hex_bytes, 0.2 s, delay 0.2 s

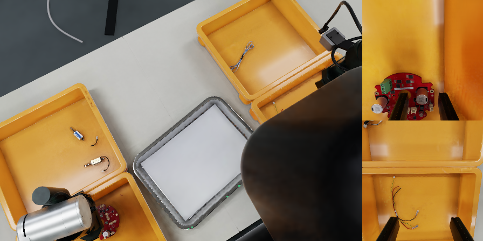R 395 678 310, -4 99 16, 86 -4 50, 65. L -245 820 -41, 0 100 0, -46 0 89, 37. Camera 851, 0 96 27, 100 0 0

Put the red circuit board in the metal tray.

8008008008008008000008078068007FF8077F7FFF
